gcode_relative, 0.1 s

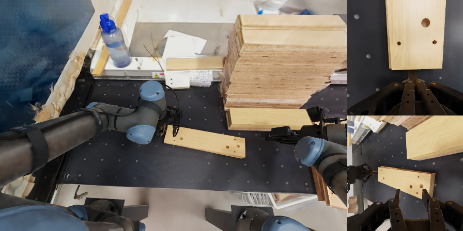R 322 -337 160, 25 69 -68, -3 -70 -72, 42. L 383 79 41, -1 -5 -100, -99 16 0, 0. Camera 78 4 742, 48 4 -87, 5 -100 -1

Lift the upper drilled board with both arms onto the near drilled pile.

T1 G91 G1 X0.1 Y0.0 Z-0.4 A0.3 B0.0 C0.0 S42.2
T2 G91 G1 X-0.1 Y-1.1 Z-0.2
